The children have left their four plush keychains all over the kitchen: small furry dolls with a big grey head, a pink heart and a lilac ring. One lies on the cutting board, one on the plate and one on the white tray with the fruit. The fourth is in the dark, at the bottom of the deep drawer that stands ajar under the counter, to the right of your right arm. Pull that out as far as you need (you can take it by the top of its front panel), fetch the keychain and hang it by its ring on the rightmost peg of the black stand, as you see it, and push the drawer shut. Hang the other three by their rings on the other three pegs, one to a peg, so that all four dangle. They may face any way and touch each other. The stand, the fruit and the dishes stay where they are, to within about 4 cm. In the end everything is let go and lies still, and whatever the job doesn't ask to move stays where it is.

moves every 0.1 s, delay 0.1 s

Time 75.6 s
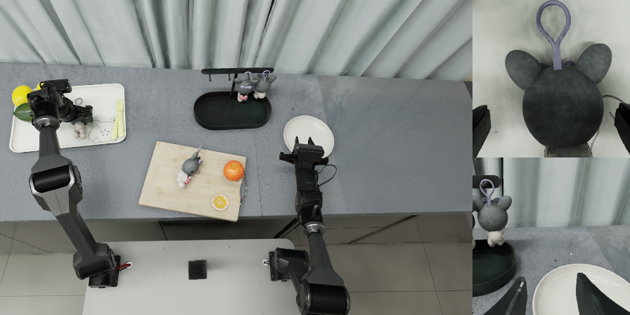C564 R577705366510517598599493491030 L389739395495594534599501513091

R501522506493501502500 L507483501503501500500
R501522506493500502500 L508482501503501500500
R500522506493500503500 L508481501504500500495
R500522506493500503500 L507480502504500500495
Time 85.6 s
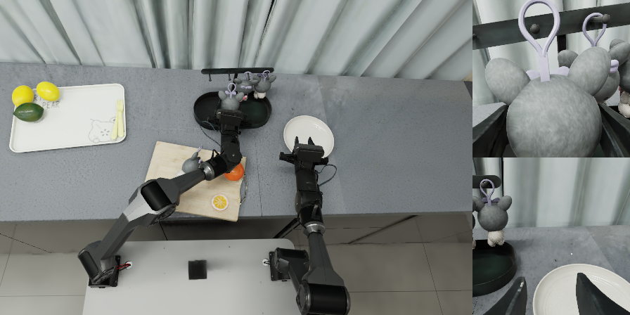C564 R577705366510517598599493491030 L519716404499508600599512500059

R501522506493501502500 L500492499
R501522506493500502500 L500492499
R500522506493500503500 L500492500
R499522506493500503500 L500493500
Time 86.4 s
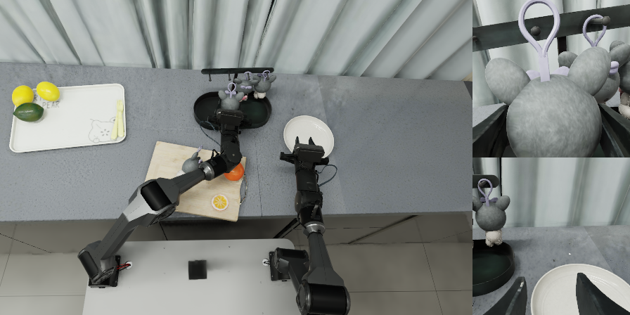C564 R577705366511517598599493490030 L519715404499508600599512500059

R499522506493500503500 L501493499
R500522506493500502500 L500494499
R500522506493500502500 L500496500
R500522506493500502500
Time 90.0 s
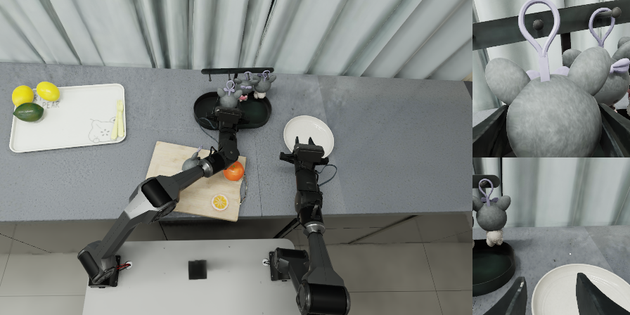C564 R577705366511517598599493491030 L518717408500506600599514499059

R500522506493500503500
R500522506493500502500
R501522506493501503500
R501522506493501502500
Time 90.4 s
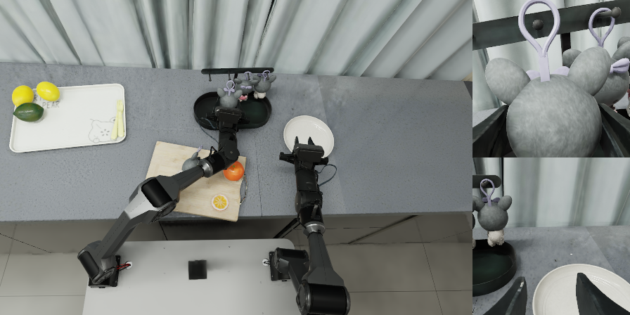C564 R577705366510517598599493491030 L518717408500506600599514499059

R501522506493500502500
R500522506493500503500
R500522506493500503500
R501522506493501502500
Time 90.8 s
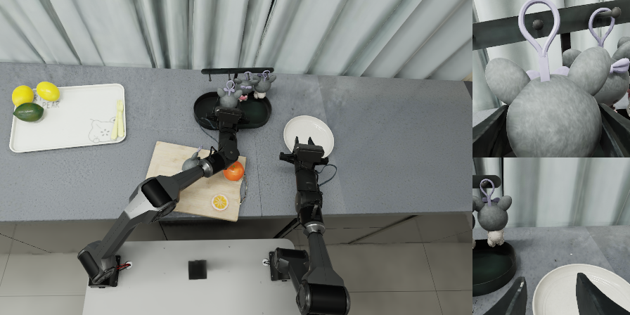C564 R577705366510517598599493491030 L518717408500506600599514499059

R501522506493501502500
R501522506493501502500 L499500505
R500522506493500503500 L498500509
R499522506493500503500 L496500512
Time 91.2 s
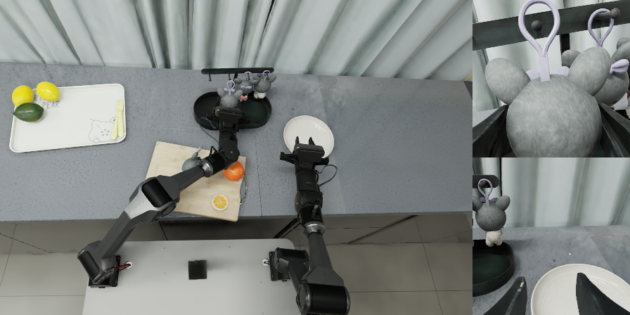C564 R577705366511517598599493490030 L519717408501506600599513499059

R499522506493500503500 L495501514
R500522506493500502500 L494502514
R500522506493500502500 L494502513
R500522506493500503500 L495502512
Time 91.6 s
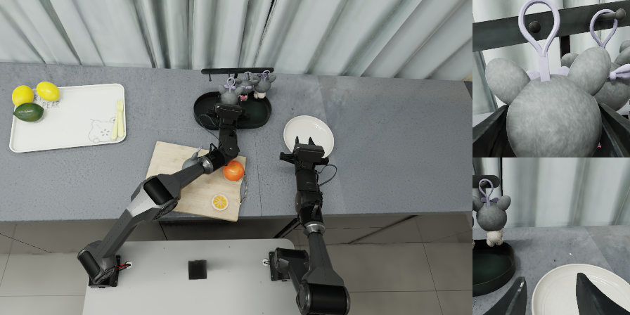C564 R577705366510517598599493491030 L518717412501505600599513498059

R500522506493500503500 L496502511
R500522506493501503500 L496501513
R501522506493501502500 L496501516499501500490
R501522506493501502500 L495500516499502500490
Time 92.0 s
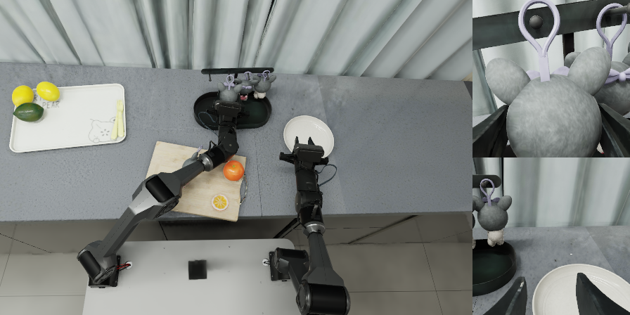C564 R577705366510517598599493491030 L518718415501506600599513498059

R499522506493500503500 L495500515499503500490
R499522506493500502500 L495499510
R499522506493500503500 L497498506
R499522506493500502500 L498497503
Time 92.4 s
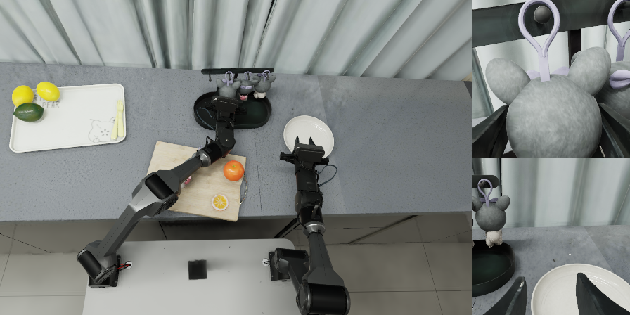C564 R577705366511517598599493490030 L517719419503507600599512496059

R499522506493500503500 L499497501
R499522506493500502500 L499497501
R499522506493500503500 L498497501
R499522506493500503500 L498497501
R499522506493500503500 L498497501
R499522506493500502500 L498497501
R499522506493500502500 L498497501
R499522506493500503500 L498497501
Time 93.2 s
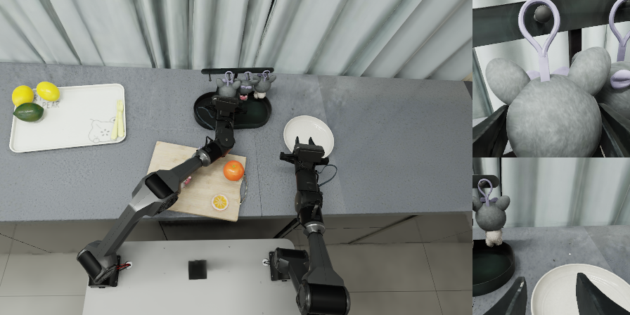C564 R577705366511517598599493490030 L517719420504507600599512496059

R499522506493500503500 L498497501
R499522506493500503500 L498497501
R499522506493500503500 L499497500
R499522506493500503500 L499497500
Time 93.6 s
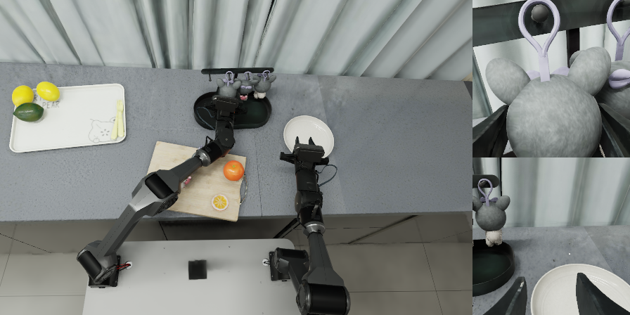C564 R577705366511517598599493490030 L517719420504507600599513495059

R499522506493500503500 L499497500
R499522506493500503500 L499497500
R499522506493500503500 L499497500
R499520506493500502500 L499497500
R499516504495500502500 L499497500
R500510502497500501500 L499498500
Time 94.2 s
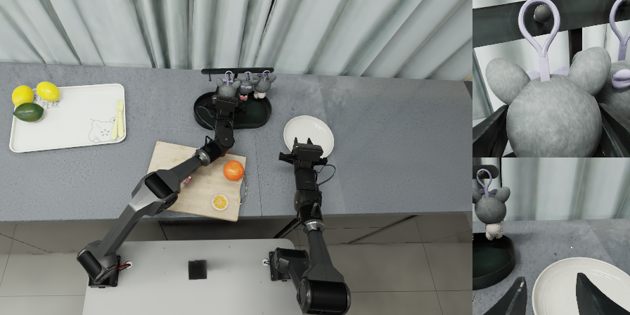C564 R577708367510521597599494491030 L517719420504507600599513495059

R500506502
R500505502
R500505502
R500505502
R500504502 L500500500500500500516
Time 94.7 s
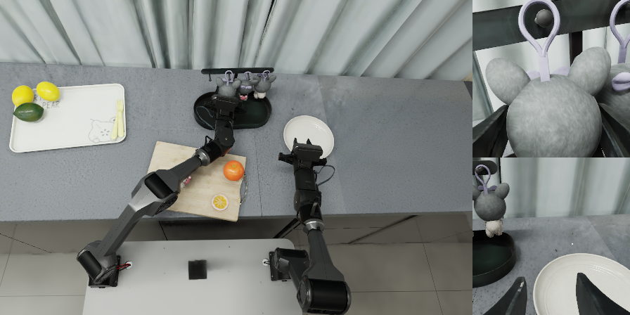C564 R577709367510522597599495491030 L517719420504507600599513495059

R500504502 L499500500500500500516
R500504502 L499500500500500500513
R500504502
R500504502 L500502500
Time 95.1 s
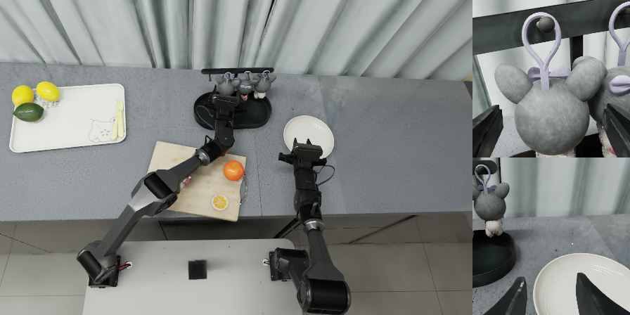C564 R577709367510522597599495491030 L517718420504506600599512495073

R500504502 L501503500
R500503501 L501503500
L501504500
L500503501
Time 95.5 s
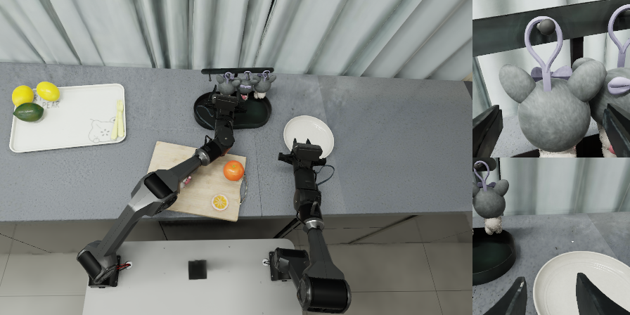C564 R577710367510523597599495491030 L517718420504506600599512495073

L500503501
L500503500
L501503500
L501504500
L500503500
L500503501
L500503500
L501504500
L501504500
L500503500
L500503500
L500504500
L500504500
L500503500
L500503500
L500504500
L500504500
L501504500
L501503500
L500503500
L500503501
L500504501
L500504500
L501503498
L501503497499502501500
L500503491497505502500
L500503486496507503500
L501503481496510503500
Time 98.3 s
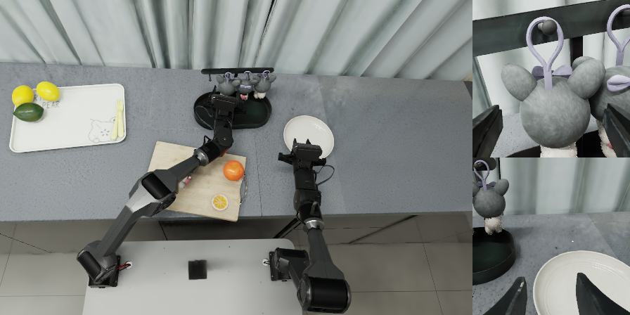C564 R577710367510523597599494491030 L516717418506508599599513493073

L501503478496511503500
L502503473495513502500
L501503470494515501500
L499502464492517499500
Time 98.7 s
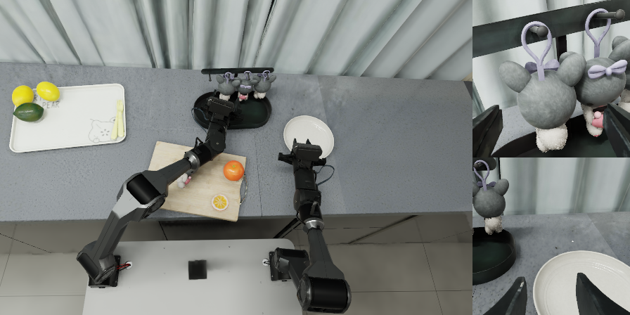C564 R577710367510523597599494491030 L516715410519513597597514479073

L496502460490518498500
L486504452486518498500
L478506446484518498500
L469506439480516498509
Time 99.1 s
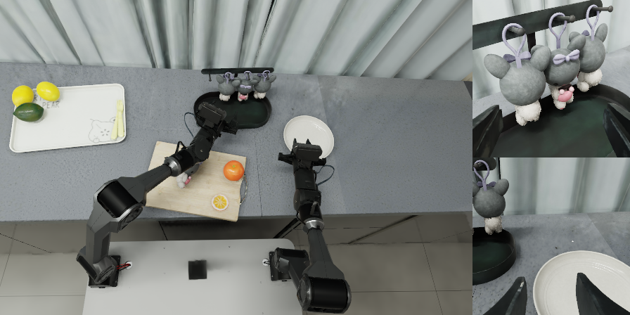C564 R577710367510523597599494491030 L514712395541523588589508456073

L463504434478515497509
L460503432477511499510
L460504433477508501506
L466511433476504506508
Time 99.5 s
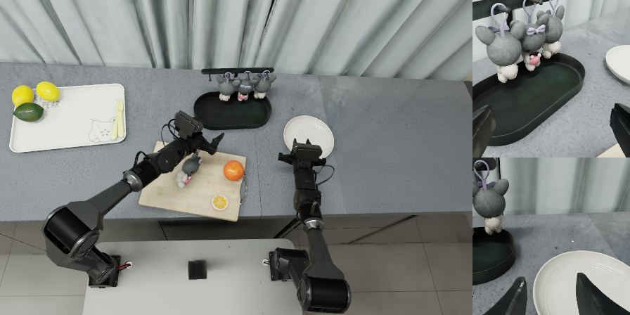C564 R577710367510523597599494491030 L502706371558537573579496439086

L471516432475501510505
L474530446474495515506
L478542460474491518500
L486551482476487521500
